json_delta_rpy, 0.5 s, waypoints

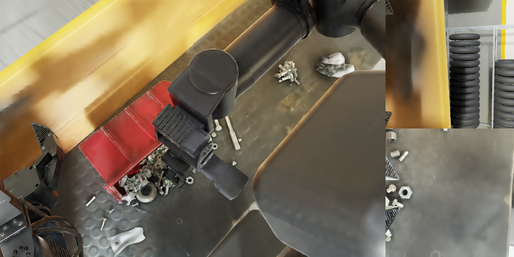R 280 1 43, 1 0 -100, -14 99 0, 31. L 485 225 270, 95 -16 -28, -16 -99 2, 103. Camera 117 129 789, 29 -27 -92, -67 -74 0

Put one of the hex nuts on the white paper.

{"right": {"position": {"x": -14.3, "y": -4.0, "z": -5.6}, "rotation": {"roll": 0.0, "pitch": 0.0, "yaw": 0.1}, "grip": 0.21}}
